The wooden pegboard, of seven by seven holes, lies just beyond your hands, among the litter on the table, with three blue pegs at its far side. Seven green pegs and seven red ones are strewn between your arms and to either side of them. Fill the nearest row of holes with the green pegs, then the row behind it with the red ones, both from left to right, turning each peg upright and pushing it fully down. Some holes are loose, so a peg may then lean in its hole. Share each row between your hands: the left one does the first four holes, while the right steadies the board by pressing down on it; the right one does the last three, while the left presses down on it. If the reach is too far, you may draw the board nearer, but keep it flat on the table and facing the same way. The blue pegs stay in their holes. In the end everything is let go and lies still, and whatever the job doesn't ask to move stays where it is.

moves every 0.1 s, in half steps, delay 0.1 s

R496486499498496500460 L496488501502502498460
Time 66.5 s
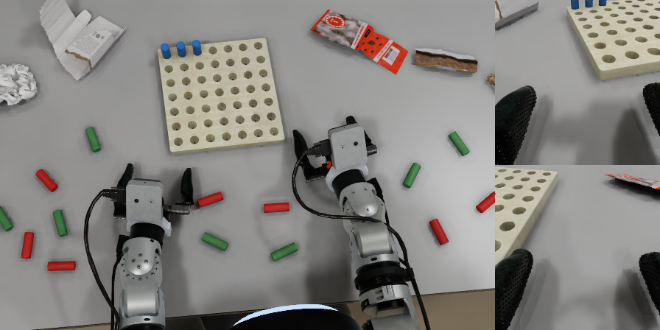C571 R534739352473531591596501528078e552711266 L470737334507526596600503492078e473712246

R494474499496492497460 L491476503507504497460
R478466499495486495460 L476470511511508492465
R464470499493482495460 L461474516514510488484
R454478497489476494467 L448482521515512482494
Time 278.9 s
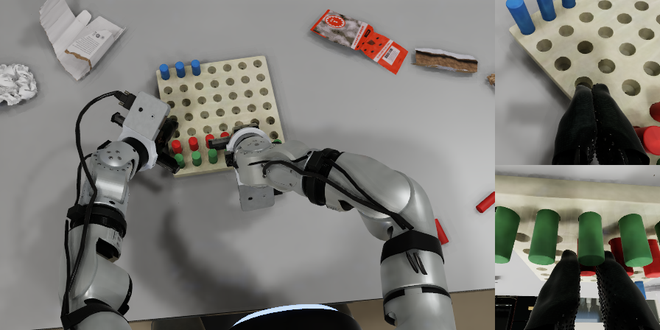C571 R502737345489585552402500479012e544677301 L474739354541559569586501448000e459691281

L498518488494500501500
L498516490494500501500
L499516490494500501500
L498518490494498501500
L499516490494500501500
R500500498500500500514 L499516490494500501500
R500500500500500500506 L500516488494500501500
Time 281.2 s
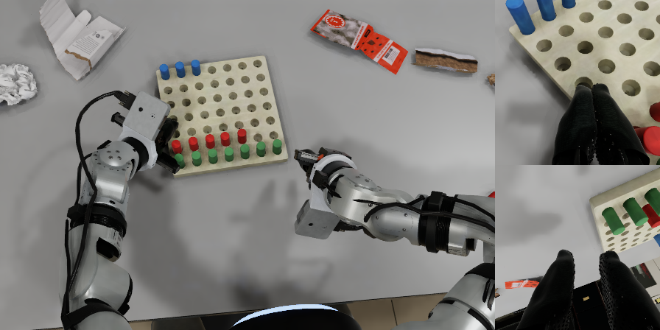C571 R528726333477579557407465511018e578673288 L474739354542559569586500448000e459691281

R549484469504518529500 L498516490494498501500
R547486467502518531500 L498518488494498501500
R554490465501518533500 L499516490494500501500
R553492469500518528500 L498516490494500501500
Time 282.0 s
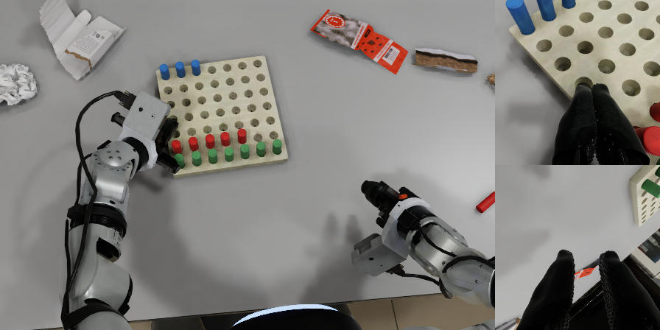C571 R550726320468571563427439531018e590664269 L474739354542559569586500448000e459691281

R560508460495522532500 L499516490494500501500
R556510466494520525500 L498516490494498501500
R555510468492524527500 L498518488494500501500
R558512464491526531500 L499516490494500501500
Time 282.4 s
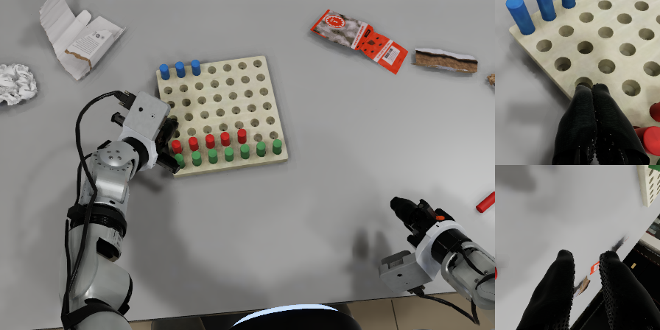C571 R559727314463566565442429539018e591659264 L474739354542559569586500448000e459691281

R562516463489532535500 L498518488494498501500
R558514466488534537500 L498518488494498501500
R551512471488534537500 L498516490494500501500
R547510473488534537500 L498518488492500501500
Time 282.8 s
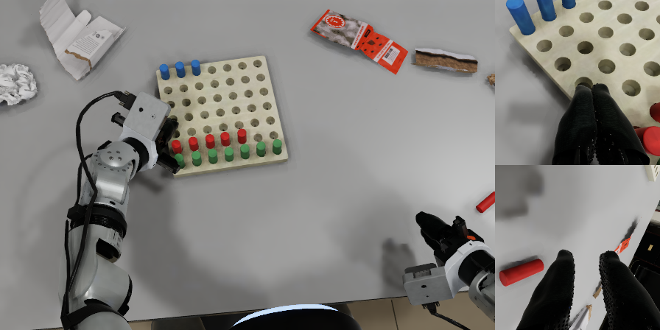C571 R567729309461562568465422551018e591658262 L474739354541559569586501448000e459691280

R542510478489536535500 L498518488492500501500
R535510479487534534500 L499516490494500501500
R526508486491524523500 L498516490494498501500
R524508485491524523500 L499516490494500501500
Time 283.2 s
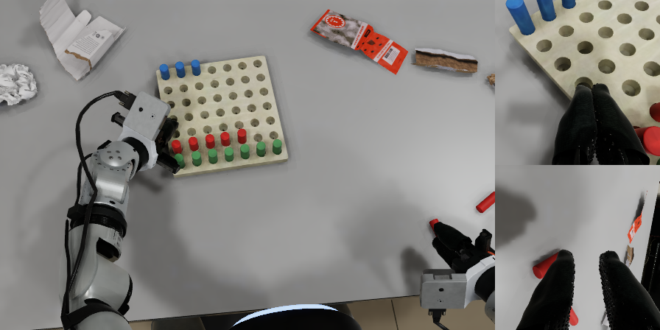C571 R573730306461558571491420560018e592659262 L474739354541559569586500448000e459691281

R522508487490526525500 L499516490494500501500
R520508487491524521500 L498518488494498501500
R520506489491526523500 L499516490494500501500
R522506487490530527500 L498516490494498501500
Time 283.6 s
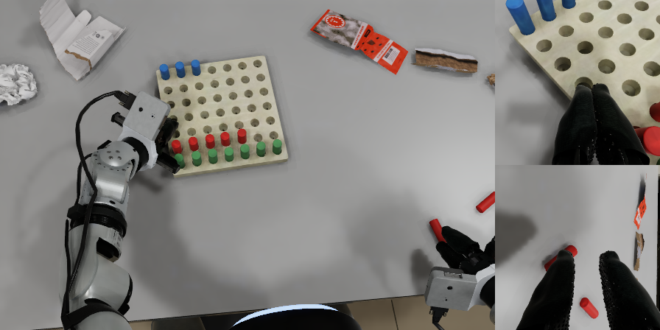C571 R575731305461556573508423563018e592661262 L474739354541559569586501448000e459691281

R522508487487534532500 L498518488494500501500
R522506489487536532500 L499516490494500501500
R520506491489538533500 L498518488494500501500
R517508492489538535500 L498518488494500501500
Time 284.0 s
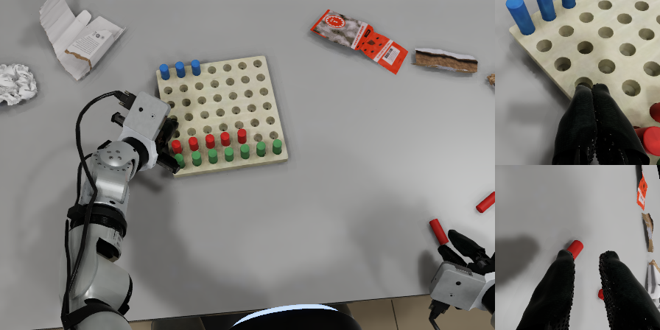C571 R576732304464553577533430564018e592663262 L474739354541559569586501448000e459691281

R515508492475550559500 L499516490494500501500
R515504494463562584500 L498516490494498501500
R517498496457572601513 L498516490494498501500
R516496500458576605513 L499516490494500501500
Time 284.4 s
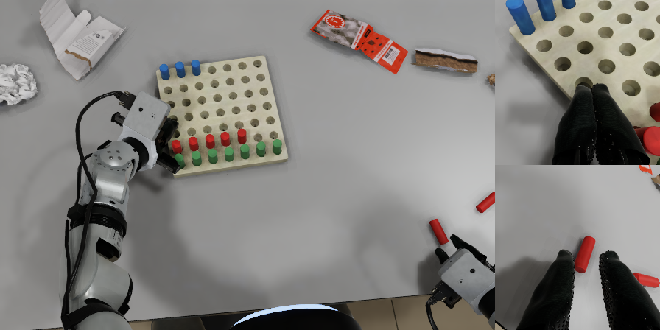C571 R576733303465553577572462559020e592666261 L474739354541559569586501448000e459691281

R520496499474554567508 L498518488494500501500
R517498496487532532500e502498486 L498518488494500501500
R513502492495510505500 L499516490494500501500
R508500499 L498516490494498501500
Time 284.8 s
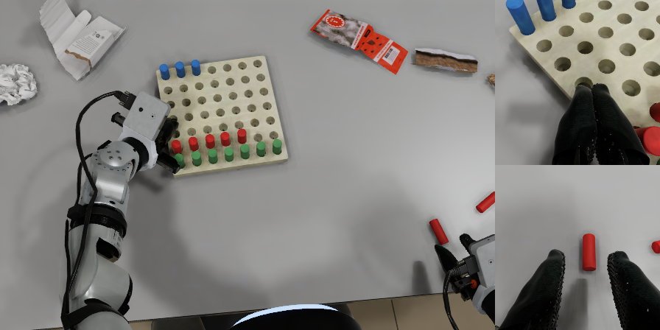C571 R578733303467552579592500538030e593667260 L474739354541559569586501448000e459691281

R507498505 L498516488494500501500
R509504495 L499516490494500501500
R509504493 L498518488494500501500
R507504493 L498518490494498501500
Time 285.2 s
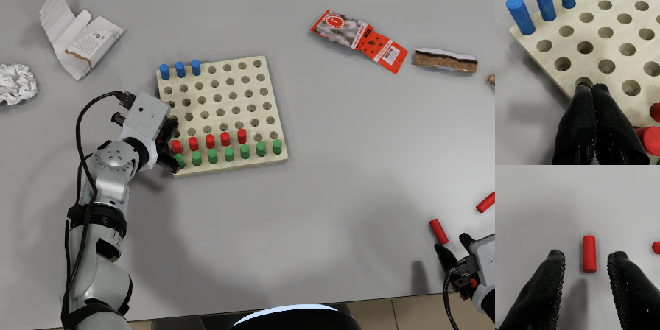C571 R578733304467551579592500538030e593667260 L474738354541559569586501448000e459691280

R505502495 L499516490494500501500
R504500499 L498516490494498501500
L498516488494500501500
L499516490494500501500
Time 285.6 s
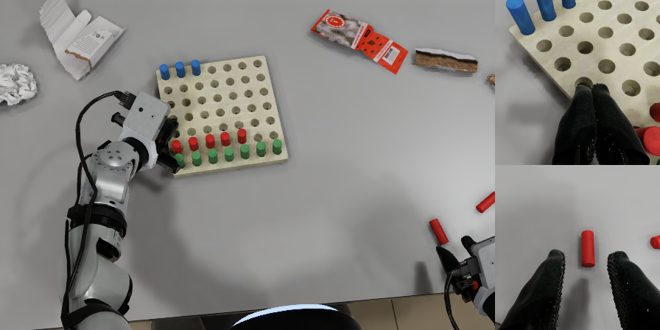C571 R579733303468553579593500537030e593667260 L474739354541559569586501448000e459691280

L498518488494500501500
L498518488494498501500
R499512508 L499516490494500501500
R498524516 L498518488492500501500
R497536522 L498518488492500501500
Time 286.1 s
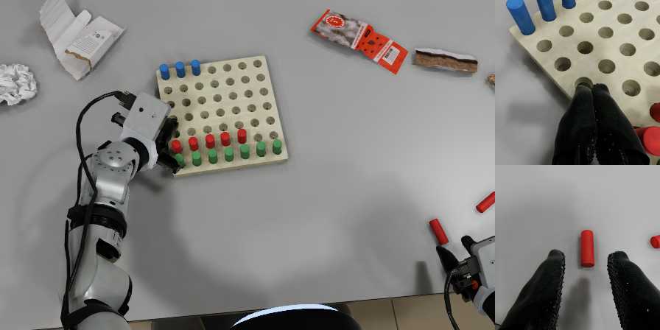C571 R579734303468553579593500537030e593668260 L474738354541559569586501448000e459692280

R497538522 L499516490494500501500
R499534518 L499516490494500501500
R500528514 L499516490494500501500
R501520508 L499516490494500501500
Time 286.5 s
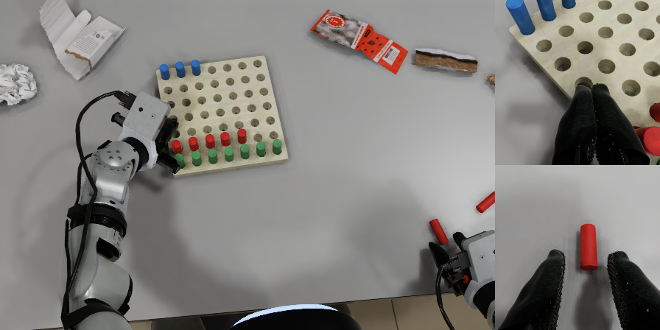C571 R578740306468553579593501537030e592674260 L474739354541559569586500448000e459691281

R499514506 L499514490494500501500
R499508506500500500470 L499514490494500501500
R497506506500500502470 L499516490494500501500
R497502504500500502483 L498516490494498501500
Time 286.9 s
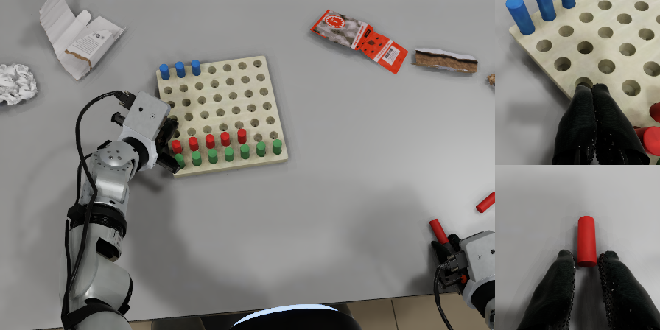C571 R578743307468553578593500537015e592676261 L474739354542559569586500448000e459691281

R497502504502500500489 L498516490494498501500
R498502502500500500489 L498516490494500501500
R496500501500500500489 L498518488494500501500
R496486501 L498518488494500501500
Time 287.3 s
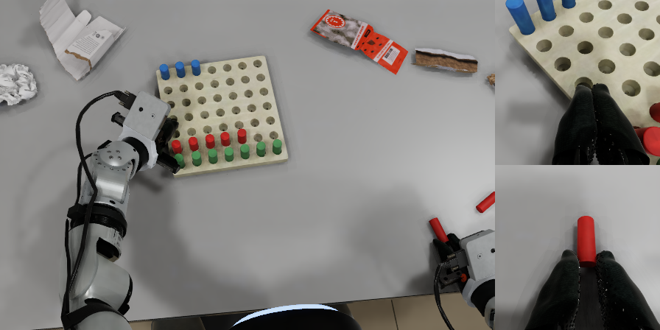C571 R579743307468553579593500537012e592676261 L474739354541559569586500448000e459691281

R498472500 L499516490494500501500
R498448500 L498516490494498501500
R492436499 L498516490494498501500
R490454499 L499516490494500501500
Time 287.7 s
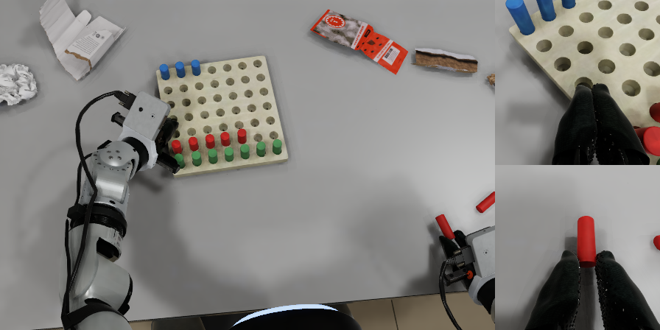C571 R580737307470554579593499536012e592671261 L474739354542559569586500448000e459691281

R488478498 L498518488494500501500
R490496501 L498518488494498501500
R496496501 L499516490494500501500
R498496502 L498518488494498501500
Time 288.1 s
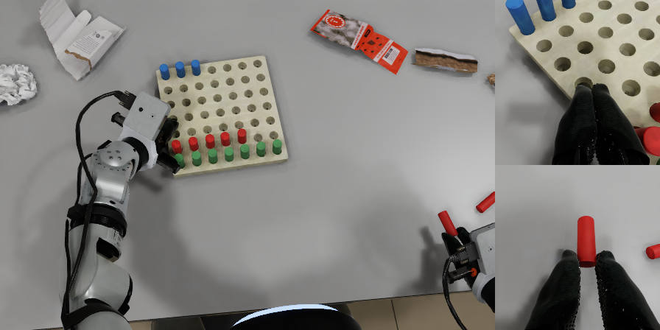C571 R579733307470554579593500536012e592666261 L474739354541559569586501448000e459691281

R498496502 L498518488494500501500
R498496500 L499516490494500501500
L498518488492500501500
L498516490494500501500
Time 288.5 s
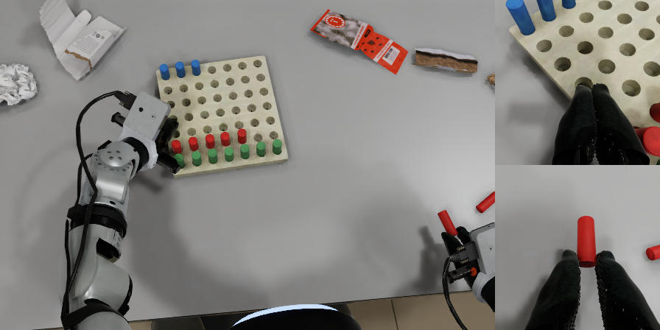C571 R579733307469554579593500536012e592666261 L474739354541559569586501448000e459691280

L499516490494500501500
L499516490494500501500
L499516490494500501500
L499516490494500501500
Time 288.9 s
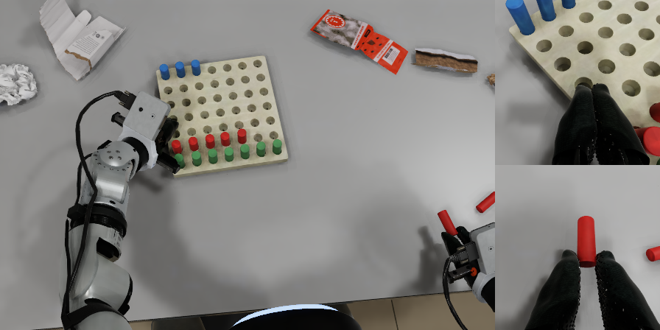C571 R579733307469553579593500537012e592666261 L474739354542559569586500448000e459691281

R500500500515476464490 L499516490494500501500
R500502500529452425490 L499516490494500501500
R496502499539432399490 L499514490494500501500
R497504495540426393490 L499514490494500501500
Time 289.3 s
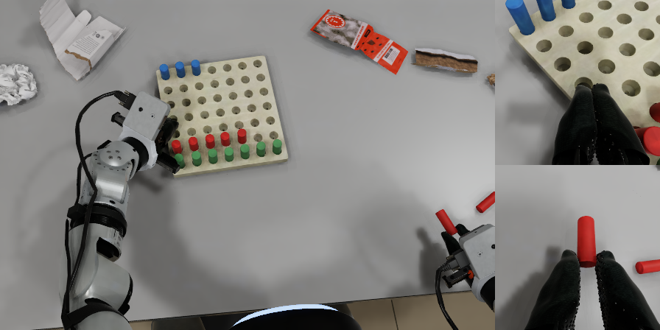C571 R578732307469553579583474549012e592666261 L474739354542559569585500448000e459691281

R500500498542426391490 L499516490494498501500
R502500500545428389490 L498516490493498503500
R488492510531440416490 L498516488493498503500
R477486519515452442490 L498518488494500501500
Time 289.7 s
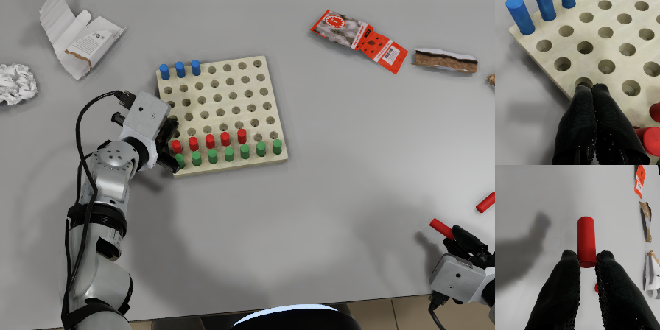C571 R578733307469554578524425562012e592663262 L474739354541560569586501448000e459691281

R461476533504462458490 L498516490
R446474536499464464490 L498516490494500501500
R435470543499468465490 L499516490494500501500
R433470545501470468490 L498516490494500501500
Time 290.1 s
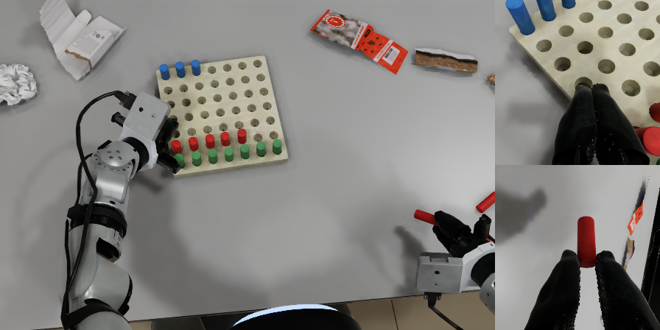C571 R571729312465561571488422561012e591659262 L474739354541559569586501448000e459691281

R446476536502478476490 L498516490494498501500
R448476537504478476490 L499516490494500501500
R441474542504474474490 L498516490494498501500
R443474540505476479490 L498516490494498501500
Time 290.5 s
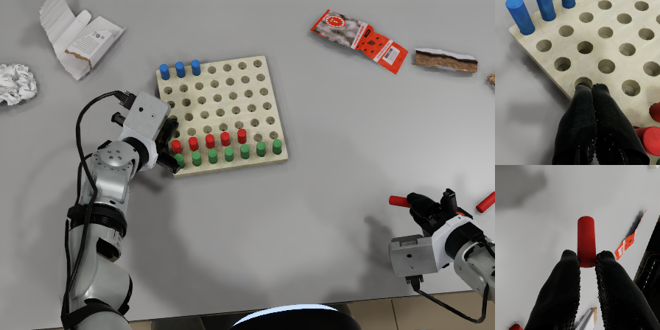C571 R562725317465567565467426559012e591658264 L474739354541559569586501448000e459691281

R440476540505476479490 L499516490494500501500
R435478543504476476490 L498518488494500501500
R439476542505478481490 L498518490494500501500
R441476542507478479490 L499516490
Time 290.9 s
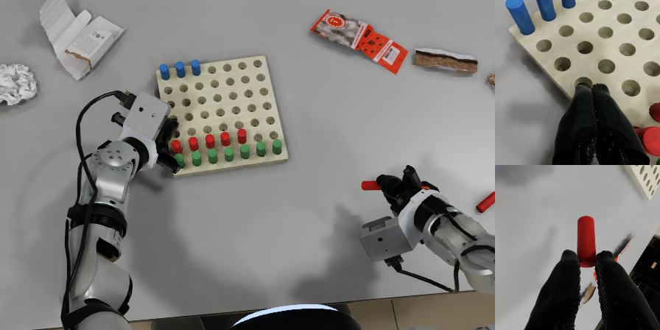C571 R551723323465572559448432552012e590661268 L474739354541559569586501448000e459691281

R437478543507476477490 L498516490494498501500
R439478542507476481490 L499516490494498501500
R445480544507478477490 L498516490494498501500
R439480545507476477490e468536554 L498518488494500501500
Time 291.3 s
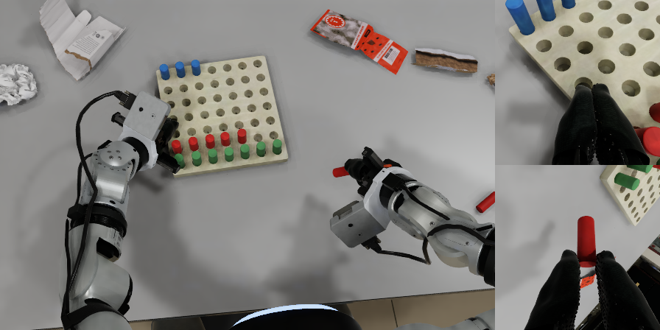C571 R541721328466577555433440543012e588667276 L474739354541559569586500448000e459691281

R439482544507478481490e466534552 L498518488494500501500
R441480546509478479490 L498518488494500501500
R434478551509476477490 L498518488494498501500
R437482545509478481490 L498516490494498501500
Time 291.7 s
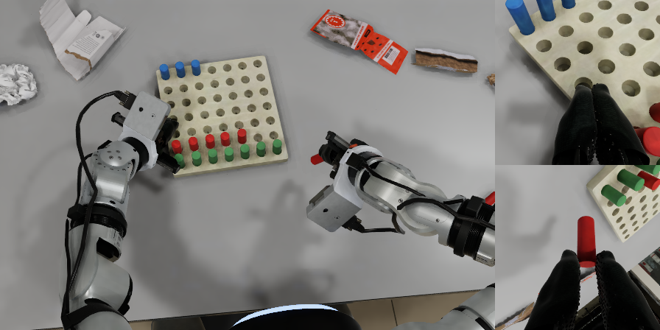C571 R531721334470581551420450532012e582671284 L474739354541559569586500448000e459691281

R441492542506476477490 L498516490494498501500
R435494543506472475490 L498518488494500501500
R431496542504468470490 L498518488494500501500
R442500538505468468490 L498518488494500501500
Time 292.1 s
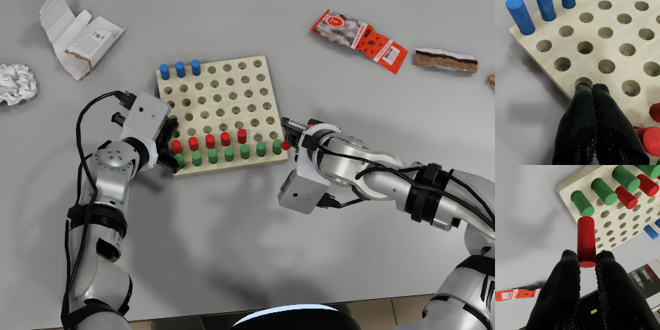C571 R520721340474584547409463516012e571672294 L474739354541559569586501448000e459691280

R455502534505468466490 L498516490494500501500
R457502530505466466490 L498516490494500501500
R466504525503468468490 L498518488494500501500
R469506520501468468490 L499516490494500501500
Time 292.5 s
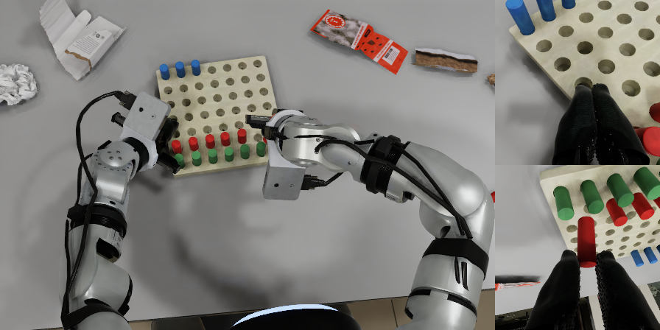C571 R512724344483589543402483496012e559671300 L474738354541559569586501448000e459691280

R480500515501480480490 L498516490494500501500
R484500512502484486490 L498516490494498501500
R486502510501486490490 L499516490494500501500
R480494509503488492490 L498516490494498501500
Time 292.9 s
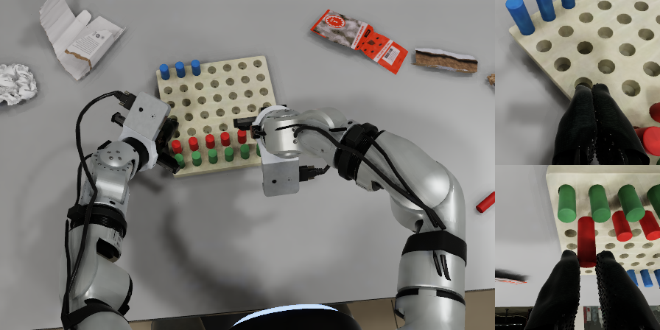C571 R511728345491591540401498483012e551670302 L474739354541559569586501448000e459691280

R484494510504494499490 L498518488494498501500
R484494510506498503490 L499516490494500501500
R481494507505498505490 L498518488492500501500
R481496507505498505490 L498518488492500501500
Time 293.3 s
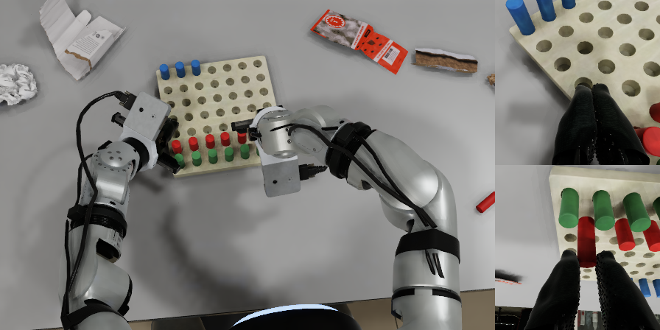C571 R511730345493592539402501480012e548670302 L474738354541559569586501448000e459692280

R483496508503500505490 L499516490494500501500
R483496508503500505490 L498516490494500501500
R483494508503500505490 L498516490494500501500
R483492506503498505490 L499516490494500501500
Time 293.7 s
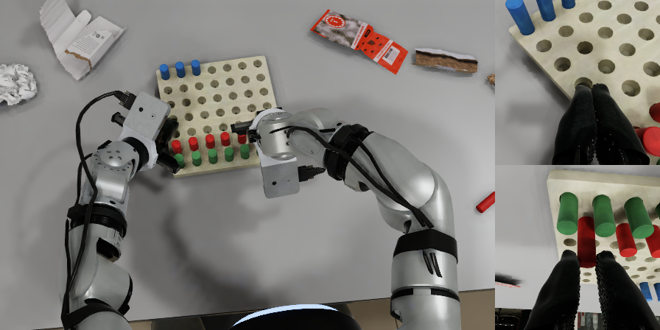C571 R511731345493592539402501480012e548671302 L474739354542559569586500448000e459691281

R481488505505498505490 L499516490494500501500
R481486505505498505490 L499514490494500501500
R481486507503500505490 L499516490494500501500
R483486508 L498516490494498501500
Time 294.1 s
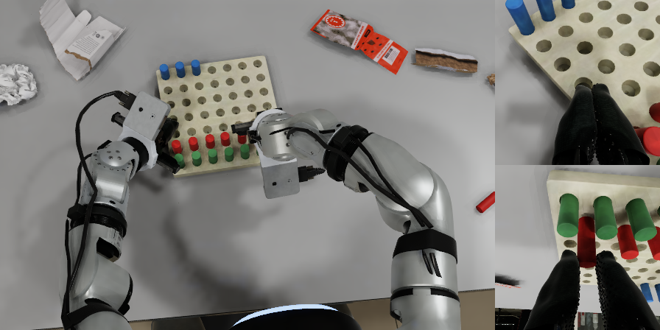C571 R511732345493591540402501480012e548671302 L474739354542559569585500448000e459691281

R485486506 L498516490494498501500
R489488504 L498516490494500501500
R494492501 L498518488493498503500
R496496499 L498518488493498503500
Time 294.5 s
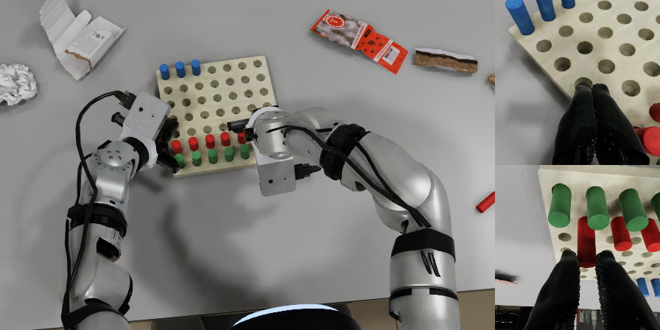C571 R509730346492591541402501479012e547671302 L474739354542559569585500448000e459691281

L498516488494498501500
L496518487494500501500
L498518488494500501500
L498518488494500501500
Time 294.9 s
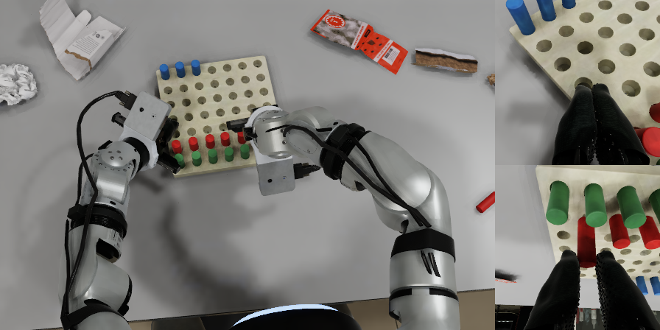C571 R509730346492591541402500480012e547671302 L474738354541559569586501449000e459692280

L498516490494500501500
L496516489494500501500
R498504500 L498516490494500501500
R496510499 L499516490494500501500
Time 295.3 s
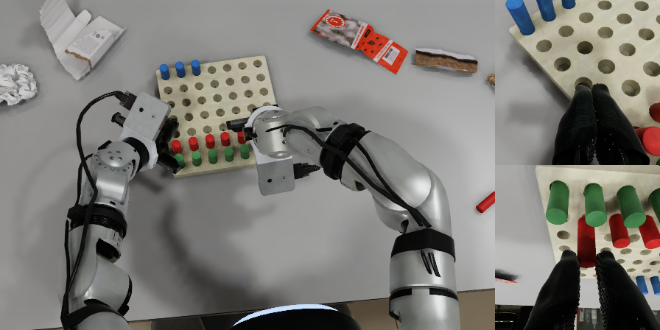C571 R509730346492591541402500480012e547671302 L474738354541559569586501448000e459692280

R496512499 L499516490494500501500
R498516498 L498514490494500501500
R504516499 L498514490494500501500
R504516499 L499516490494500501500
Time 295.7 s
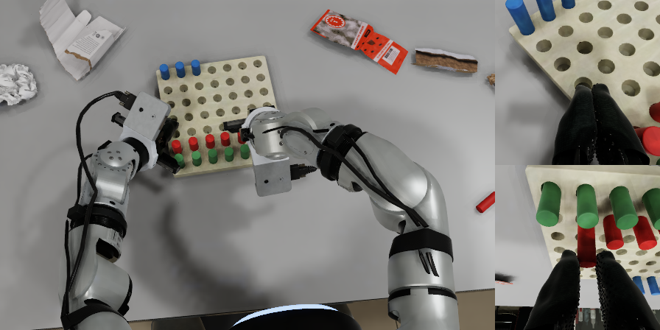C571 R508731346491591541402499480012e546671302 L474738354541559569586501448000e459691280

R504514501 L496516489494498501500
R504514501 L498516490494498501500
R504514501 L498516490494500501500
R504516501 L498518490494500501500
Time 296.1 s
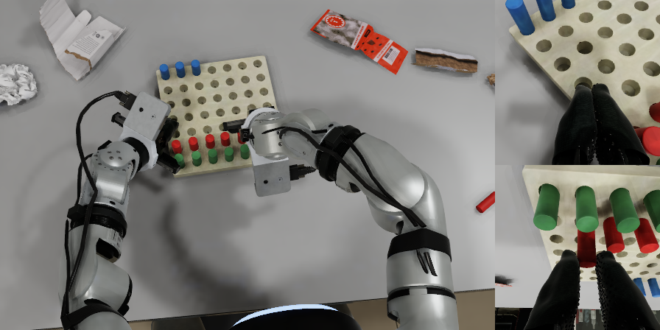C571 R508732347490591541402499480012e546672302 L474738354541559569586501448000e459691280

R504518499506498499490 L498518490494500501500
R505520497514498500490 L499516490494500501500
R503520494522498501490 L499516490494498501500
R497518491524498502490 L499514490494498501500
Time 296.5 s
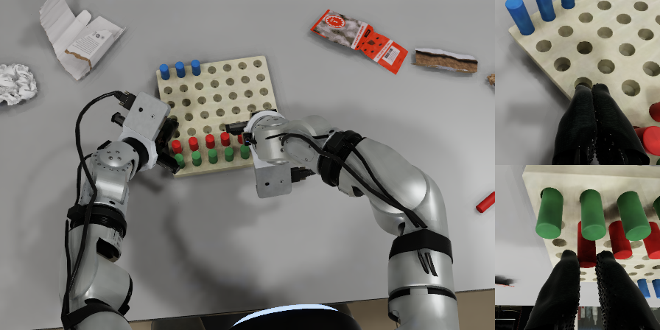C571 R508734347490589545402499481012e547674301 L474739354542559569585500448000e459691281

R497512493518498501490 L498516490493498503500
R497506495510498499490 L498518488492500501500
R500504498 L498518488494500501500
R502506498 L498518490494500501500
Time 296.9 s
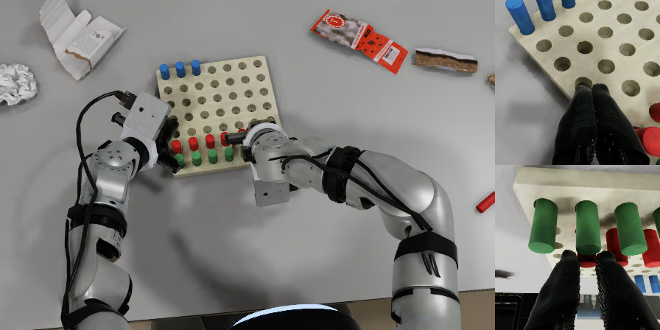C571 R508735346489584553402499481012e549676301 L474739354541559569586501448000e459691281

R503506496 L499516490
R503506496 L498516490494498501500
R500504498 L499514490494498501500
R502504498 L498516490494498501500
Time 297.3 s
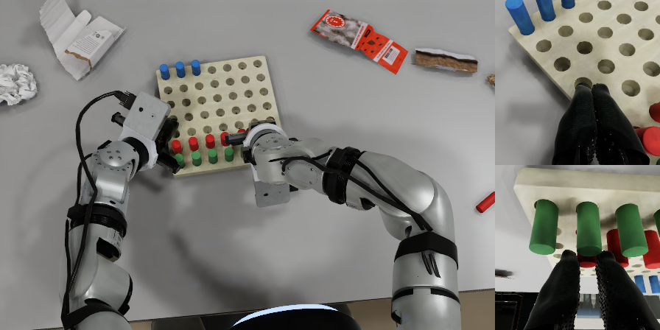C571 R508735346489584554402500480012e550676301 L474739354541559569586500448000e459691281

R500504498 L498518488494500501500
L498518488494500501500
L496518489494500501500
R500502498498500500514 L496518489494500501500
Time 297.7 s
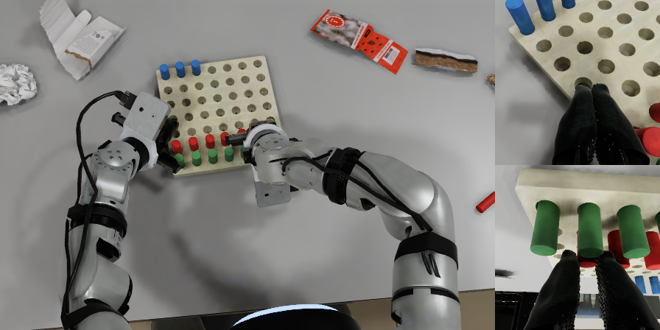C571 R508735346489583554402500480012e550677301 L474739354541559569586501448000e459691281

R498500498498500500506 L498516490494500501500
R498492498 L498516490494498501500
R498480502 L498516490494498501500
R498466502 L498516490493498503500
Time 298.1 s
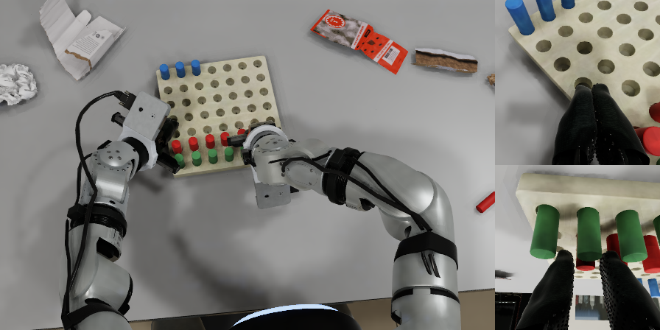C571 R508735346490584553402501479018e550676301 L474739354542559569585500448000e459691281

R497456504 L498516488493498503500
R504456503502504510500 L498518488494500501500
R512462502504508517500 L498516490494500501500
R533468499508518527500 L496518489494500501500
